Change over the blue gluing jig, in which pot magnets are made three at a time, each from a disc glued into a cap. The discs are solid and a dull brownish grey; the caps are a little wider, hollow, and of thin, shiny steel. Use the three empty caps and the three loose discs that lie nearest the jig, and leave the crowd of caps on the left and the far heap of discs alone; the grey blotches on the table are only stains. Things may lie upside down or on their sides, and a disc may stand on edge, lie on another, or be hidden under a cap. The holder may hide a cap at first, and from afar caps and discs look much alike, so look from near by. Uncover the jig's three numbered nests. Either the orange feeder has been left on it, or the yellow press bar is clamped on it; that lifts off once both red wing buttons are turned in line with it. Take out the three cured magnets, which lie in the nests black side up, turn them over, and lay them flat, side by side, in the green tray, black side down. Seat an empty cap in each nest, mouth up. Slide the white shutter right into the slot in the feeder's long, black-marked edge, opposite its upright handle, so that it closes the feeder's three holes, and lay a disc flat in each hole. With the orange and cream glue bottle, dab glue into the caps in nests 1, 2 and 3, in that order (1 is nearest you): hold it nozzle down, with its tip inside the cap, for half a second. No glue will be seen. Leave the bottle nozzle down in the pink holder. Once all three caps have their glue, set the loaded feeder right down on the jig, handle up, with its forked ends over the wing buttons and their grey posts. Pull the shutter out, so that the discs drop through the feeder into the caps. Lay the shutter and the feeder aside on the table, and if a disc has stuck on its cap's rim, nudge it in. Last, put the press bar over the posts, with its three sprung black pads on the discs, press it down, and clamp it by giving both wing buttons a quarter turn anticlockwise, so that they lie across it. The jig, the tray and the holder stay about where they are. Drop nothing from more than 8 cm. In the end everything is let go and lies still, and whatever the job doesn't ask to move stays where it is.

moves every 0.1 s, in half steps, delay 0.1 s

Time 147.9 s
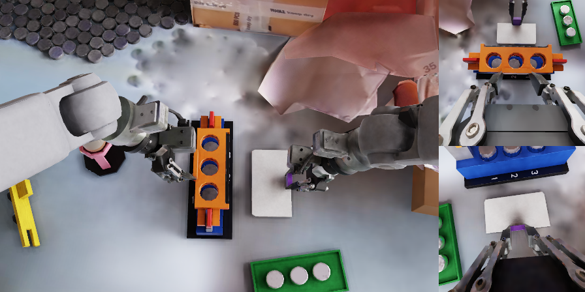C570 R534749317458591500502501600030e619608299 L486726321550587498497499400056e395612266

L473442485
L441470471
L413502450
L407514441
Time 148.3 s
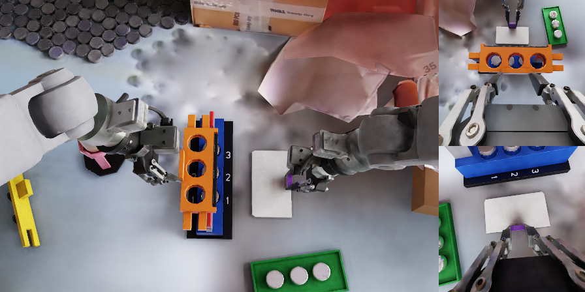C570 R534749317458591500502501600030e619608300 L475717314550587498497500400056e389608254

L411536443
L423550453498498500490
L442576466
L456598477e490548491
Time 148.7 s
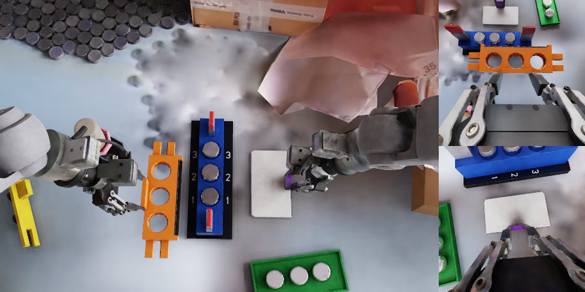C570 R534749317458591500502501600030e619608300 L459728303550587497496499400056e382613243

L474592488e496546509
L488576499
L498546510
L496528507
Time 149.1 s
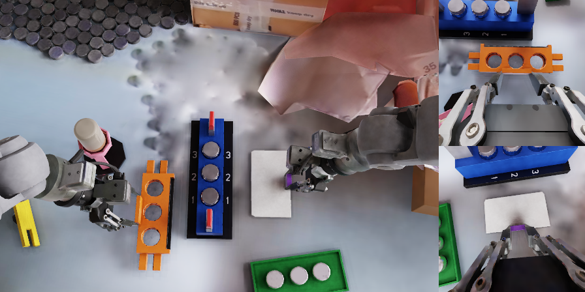C570 R534749317458591500502501600030e619608300 L456744300550587496497498400056e381619244

L500510510
L498502510
L496502507
L496502507
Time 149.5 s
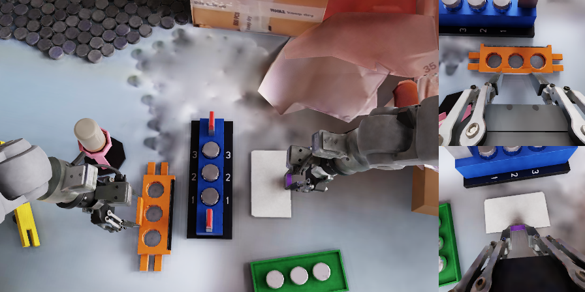C570 R534749317458591500502501600030e619608300 L456745300550586497497498400056e382620245

L496500507
L496500507
L498502508
L498502508
L496500507
L496500507
L496502507
L496502507
L496500507
R500500500500500500514 L496500507502498500514
R500500500500500500514 L498502508502498500514
R500500500500500500512 L498502508502500500512
R502500500500500500505 L498500508502500500505
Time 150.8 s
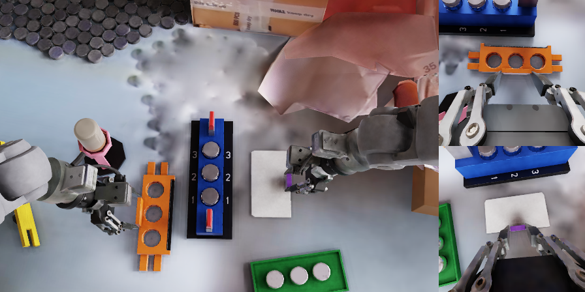C570 R534749317458591500502501600041e619608300 L456746300550586497497498400067e382620245

L498498508
L498498508
L498498508
L498498508
R510480500 L488480507
R519458498 L478462507
R507428489501502496500 L451442515500494510500
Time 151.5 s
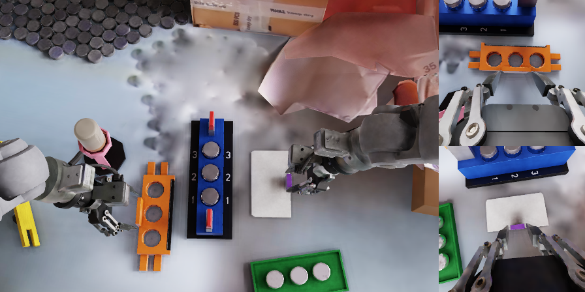C570 R536745317458591500502501600042e621605297 L453742301550587497497498400068e381618243

R492406475502500492500 L432432518497490520500
R467396465502498492500 L410442530499486531500
R458398461500498492500 L397462533497482538500
R464422471501496494500e472432489 L389478533496480542500
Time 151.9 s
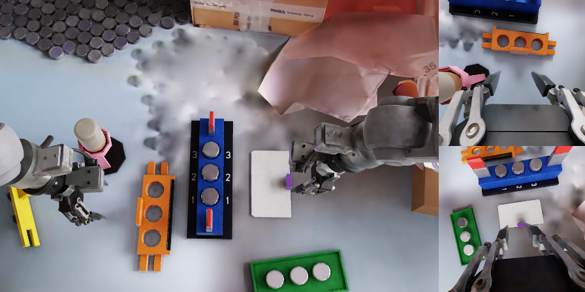C570 R533730312464593500503501600042e623596291 L438733304534594498506496400068e380612238

R476448482503496497500e464438495 L385488534496478542500
R494478492 L381498533494478544500
R501494496 L379504532494478544500
L389514533494480540500
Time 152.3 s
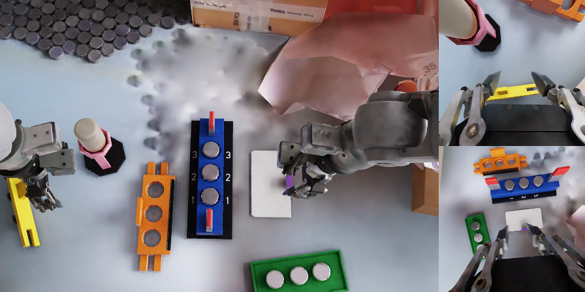C570 R529721309466594500501500600042e618586290 L411731310500600496525496403068e384606244

Re476476505 L396524528495482538500
Re472472506 L427524519495488528500
R504502499 L454518512498492516500
L478510507500496508500e515490522
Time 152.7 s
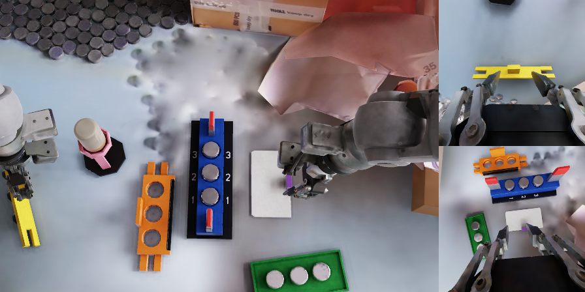C570 R529721309466594500501500600042e616584290 L396735314481598492535499406068e388605253

L491504504e513486515
L497498503
L497496503
L499498504
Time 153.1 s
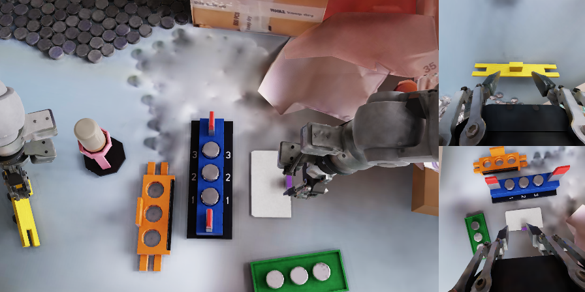C570 R529721309466594500501500600042e616583290 L395736314479597492535500406068e390605255

L501498504
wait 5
L496516501500500500482
L492534498500500500482
L492542492499500498486
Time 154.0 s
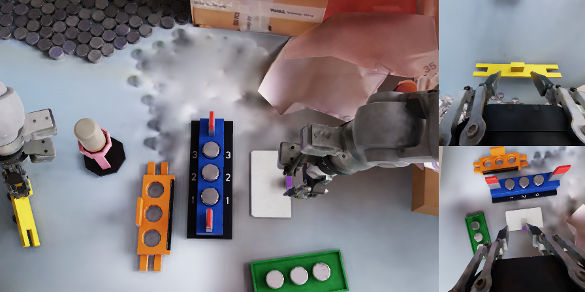C570 R529721309466594500501500600042e616583290 L394738315479597492535500406060e390605256

L493540494500500498495e510508519
L492532498e513500522
L489526493
L493514496
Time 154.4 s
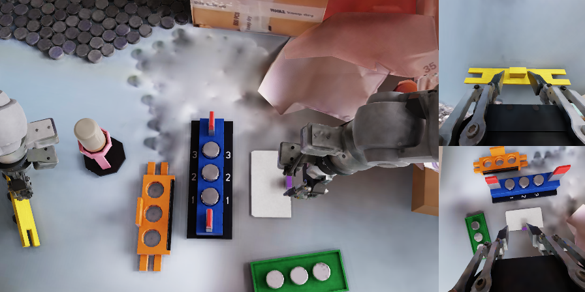C570 R529721309466594500501500600042e616583290 L393745314480598493535500406051e391607259

L497506497
hold
hold
hold
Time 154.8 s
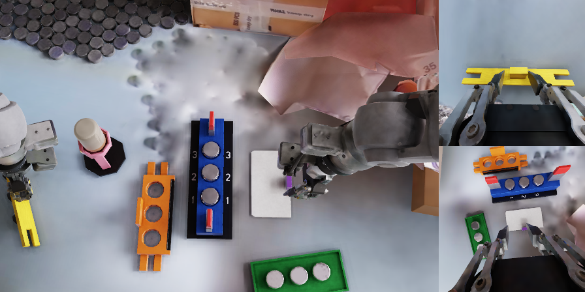C570 R529721309466594500501500600042e616583290 L392746314480598493535500406051e392608259

hold
L500500498498500500460
L500500498498500500460
L500502500500500500460
L500502500500500500468
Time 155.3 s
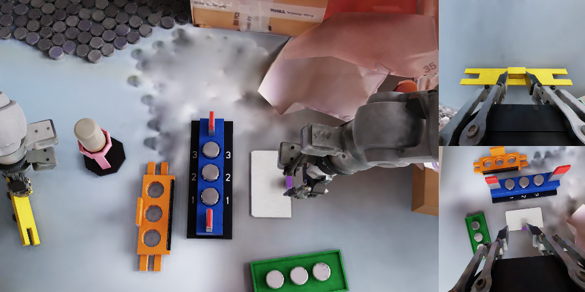C570 R529721309466594500501500600042e616583290 L392746314480598492535499406034e392608260

L500502500500500500468
L500502500500500500467
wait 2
L500476498
L500452498
L509414504503502497490
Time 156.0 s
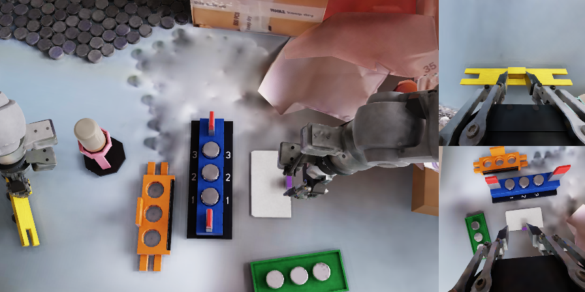C570 R529721309466594500501500600042e616583290 L392744313480598491535499406034e392605258

L519390505503502495490e507422463
L533376508504504491490e510416457
L539370509503506486490
L543372508504506484490
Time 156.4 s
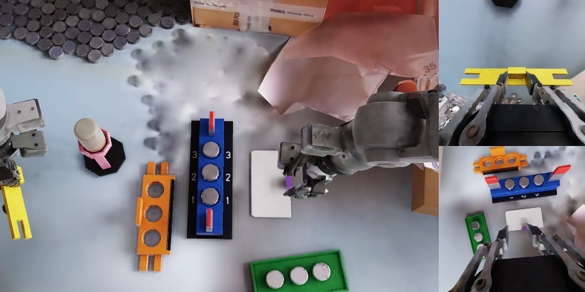C570 R529721309466594500501500600042e616583290 L399719314487599493533497406034e392591249

L543374508506504485490
L553386509507506481490
L563398513507508479490e506464458
L575416512506508475490e503476470
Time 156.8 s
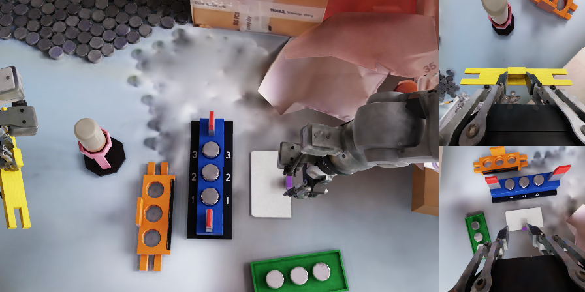C570 R529721309466594500501500600042e616583290 L408699315499600495529496404034e392583240

L584426512507510473490
L598446513508512467490
L609460516509514461490
L618482512508514459490
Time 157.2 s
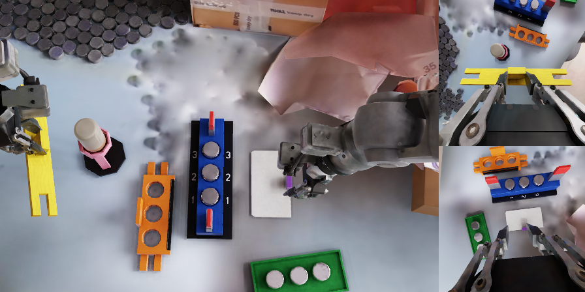C570 R529721309466594500501500600042e616583290 L427686317521598499521495402034e392582236

L625496510506514456490
L623514509506514458490
L615526509506514460490
L604546505505512464490
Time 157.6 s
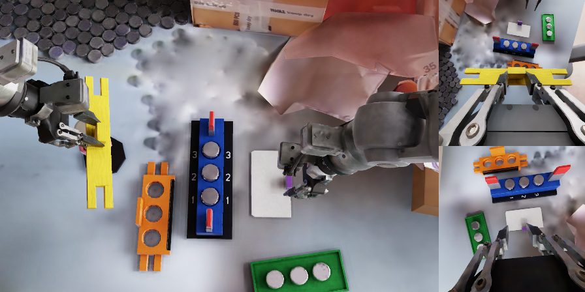C570 R529721309466594500501500600042e616583290 L455687320553585500508496400034e388591241

L593560506506510466490
L582584501503510472490
L572600501502508476490
L559608502501506480490e506580559
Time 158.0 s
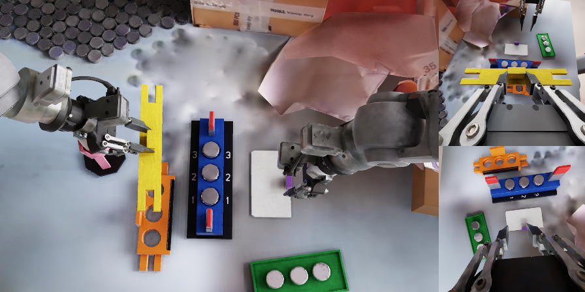C570 R529721309466594500501500600042e616583290 L470700322568573500501499400034e388601249

L551610502500506482490
L536580503501504486490
L522552503500502492490
L511518507
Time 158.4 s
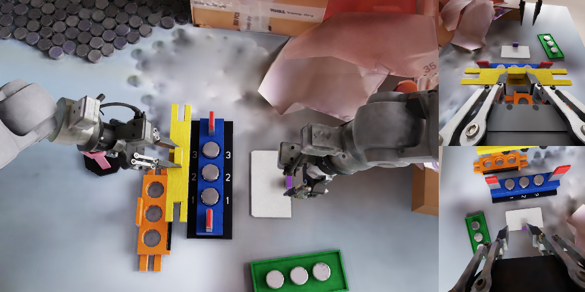C570 R529721309466594500501500600042e616583290 L480720322577564497497499400034e390615259

L505502505
L501496504
L501496504
L501496502
L501496502
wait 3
R491500496504488499488 L519498498
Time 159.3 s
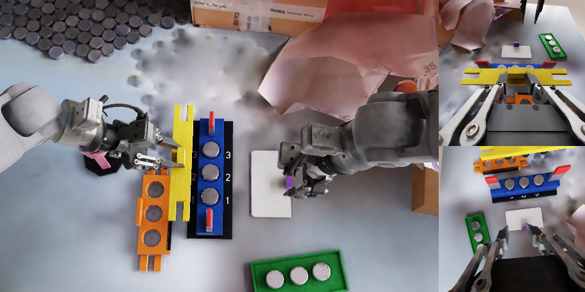C570 R529721309466594500501500600042e614583291 L481720322577564497497500400034e391616261

R481500491511476497488 L538500497
R463500481518458494490 L556500491
R453500474522446493500 L560502490
R447502471522442493500 L550508489
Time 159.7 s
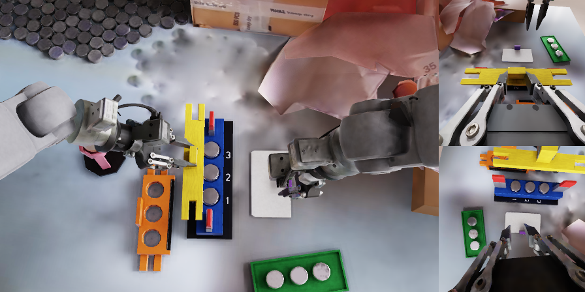C570 R525721307469595503479490597031e608580293 L488720323577564498497500400034e392616263

R447502471522442493500e405470526 L537512490
R447502471524442494500e400470521 L518522494
R449502471525442492500 L508530494
R450502469523442491500 L500534498
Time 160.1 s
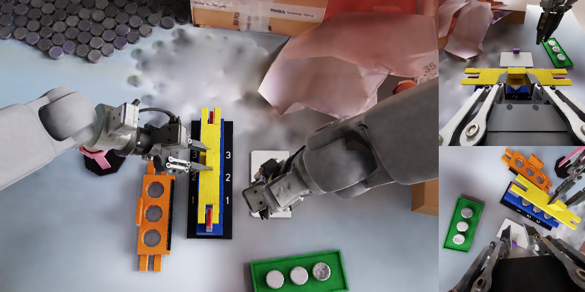C570 R513721302472596508437475574030e587574298 L495724321577563498497500400034e395618267

R449502471525442492500 L498532500
R449502471525442492500 L496520499
R450502469523440491500e428500507 L497510497
R451502474522444493500e444508509 L498504500
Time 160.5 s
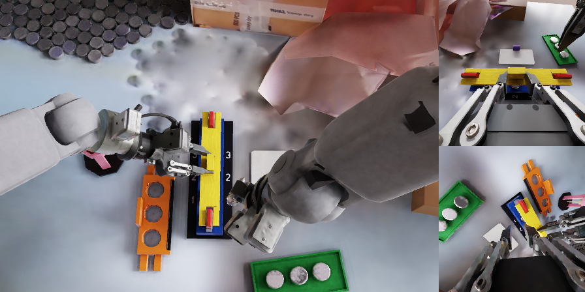C570 R504721298473595513414470540030e571571299 L495728321577563498497500400034e396621268

R449502473522448495500
R464502477515462496500
R479500485509476496500e491516512
R491498496504488499500e514520518
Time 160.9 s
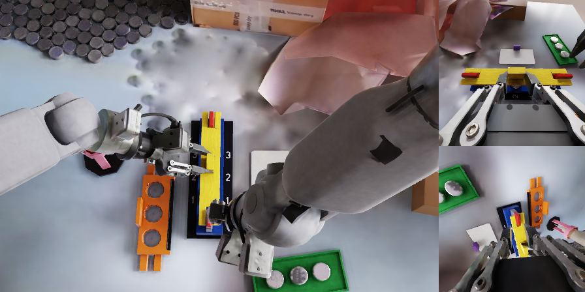C570 R496722294472594517405471506030e560571299 L495728322577563498497500400034e396621268

R491500494
hold
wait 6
L499506498502502500490
L499512496
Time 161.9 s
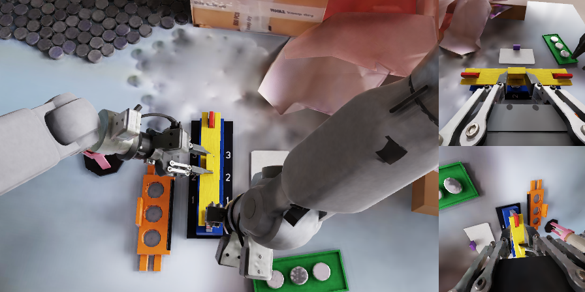C570 R495722293471594517405470503030e561573301 L495728321577563497496501400034e396621268

L497516495
L495516495
L495516497
L493516494
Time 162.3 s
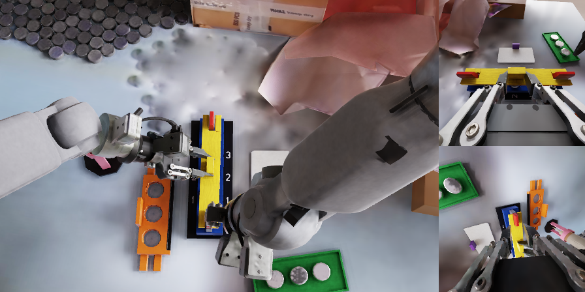C570 R495722293471594517405470503030e561573301 L495730321578563498496501400034e396622268

L493518494
L495518497
L493516496
L493512496
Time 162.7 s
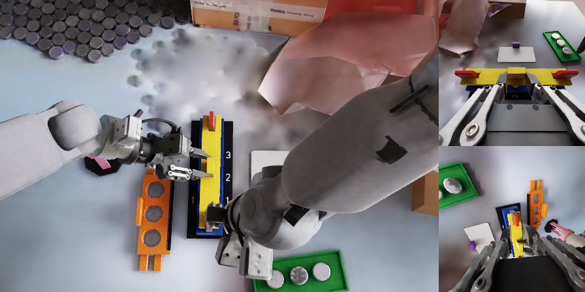C570 R495722293471594517405470503030e561573301 L495732321578563498496502400034e396623269

L495510495
L495510495
L493510494
L493510494
L495510497
L495510495
L493510494
L493510494
L495510495
L495510495
L493510494
L493512494
L492512492
L492512492
L492512492
L492512492
L492512492
L494510492
L494510492
L493510494
L493510494
L494510492
L494510492
L494510492
L494510492
L493510494
R495516505 L493510494
R490532508 L494510492
R490542508e494558540 L494510492
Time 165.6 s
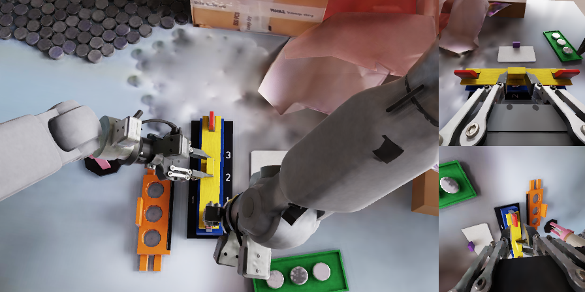C570 R494723294471594517405470503030e561575303 L495732321578563498496502400034e396623269

R492546506e504566542 L494510492
R490538500 L494510492
R494528501 L493510494
R498514501e507526514 L493510494
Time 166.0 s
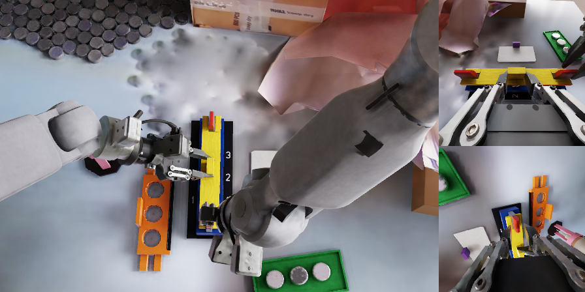C570 R492731295471594517405470503030e560585309 L495732321578563498496502400034e396623269

R502506500e512518511 L494510492
L494510492
L494510492
L494510492
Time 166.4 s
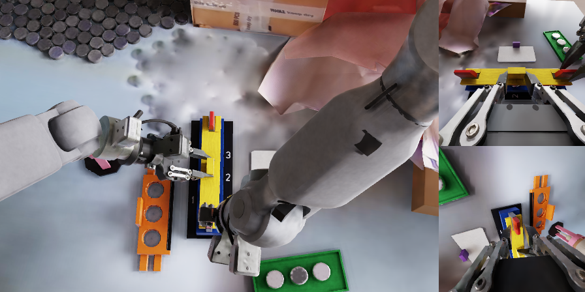C570 R492732295471594517405470503030e561587310 L495732321578563498496502400034e396623269

L493510494
L493510494
L494510492
L494510492
L494510492
L494510492
L493510494
L493510494
R500500500500500500470 L494510492
R500500500500500500470 L494510492
R500500500500500500480 L494510492
R500500500500500500488 L494510492
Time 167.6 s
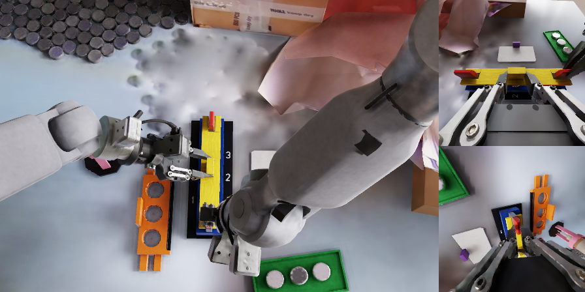C570 R492732295471594517405470503013e560587310 L495732321578563498496502400034e396623269

R500500500500500500488 L494510492
R500500500500500500488 L493508494
R500500500504486501490 L493508494
R500500500510474502490 L493508494
R500500500516456504490e501494496 L493508494
R500502500518442502490e505492497 L493508494
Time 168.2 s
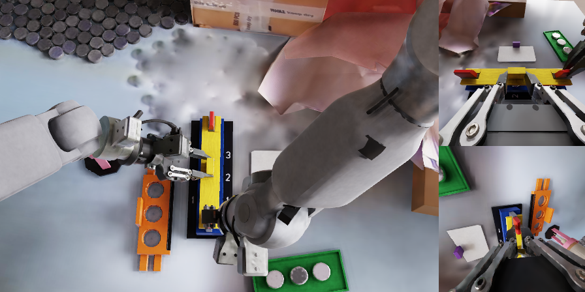C570 R492732295468593518406470488013e560585309 L495732321578563498496502400034e396623269

R502502500517442504490 L494508492
R502502500517442504490 L496508493
R504502501520442503490e498488493 L495508495
R504502501520442503490e509496498 L495508495
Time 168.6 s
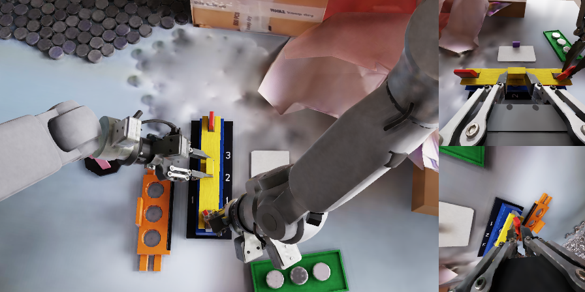C570 R491732295458590514422472444012e558582307 L495732321578563498496502400034e396623269

R502502500517444504490 L495508495
R503502503517442504490 L496508493
R503502503518440502490e501494496 L496508493
R505502503518442502490e514500501 L495508495
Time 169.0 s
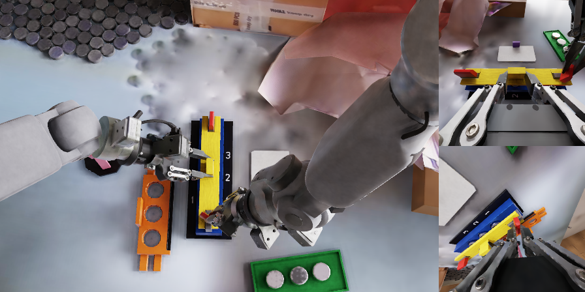C570 R491732295450586505455480413012e557580306 L495732321578563498496502400034e396623269

R503502503517446504490 L495508495
R503502503518446502490 L496508493
R505502503514460501490e516504504 L495508495
R505502505508476500490e540514514 L495508495
